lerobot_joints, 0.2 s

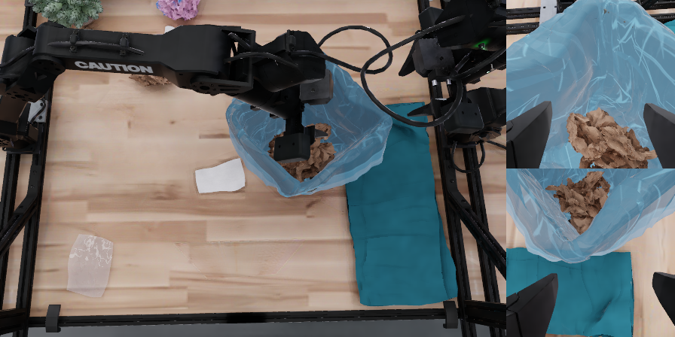R joints 7 57 74 -82 0 1, -17 -263 276, -4 43 -90, 100 9 0, 64. L joints -3 123 122 -42 -1 2, -38 -130 235, -3 -70 -71, -100 8 -4, 59. Camera -286 -10 875, 24 -1 -97, -2 -100 1
{"right_j1.pos": 7.3, "right_j2.pos": 56.8, "right_j3.pos": 74.1, "right_j4.pos": -81.6, "right_j5.pos": 0.4, "right_j6.pos": 0.6, "right_grip.pos": 80, "left_j1.pos": -2.7, "left_j2.pos": 123.4, "left_j3.pos": 122.3, "left_j4.pos": -42.4, "left_j5.pos": -1.3, "left_j6.pos": 2.0, "left_grip.pos": 73}

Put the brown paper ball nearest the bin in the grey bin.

{"right_j1.pos": 7.3, "right_j2.pos": 56.8, "right_j3.pos": 74.1, "right_j4.pos": -81.6, "right_j5.pos": 0.4, "right_j6.pos": 0.6, "right_grip.pos": 80, "left_j1.pos": 0.8, "left_j2.pos": 113.5, "left_j3.pos": 116.5, "left_j4.pos": -50.1, "left_j5.pos": 0.7, "left_j6.pos": 6.1, "left_grip.pos": 74}
